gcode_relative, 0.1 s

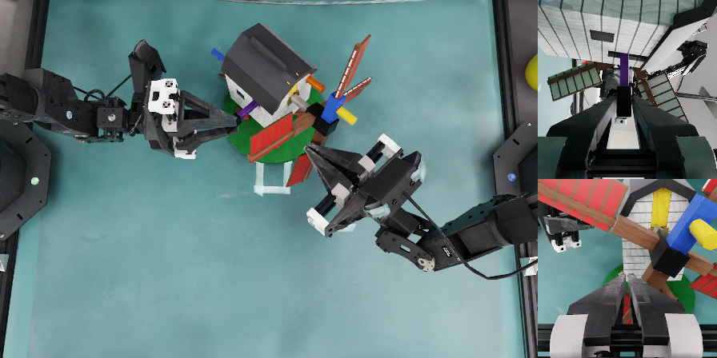R 16 -59 146, 68 72 -17, 72 -69 -2, 0. L 51 58 158, -2 -100 3, 16 3 99, 12. Camera -165 -11 786, 22 2 -98, 1 -100 -2

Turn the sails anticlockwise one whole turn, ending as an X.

T1 G91 G1 X3.9 Y-5.2 Z-3.1
T2 G91 G1 X0.0 Y0.0 Z0.0 A0.0 B0.0 C0.0 S0.0
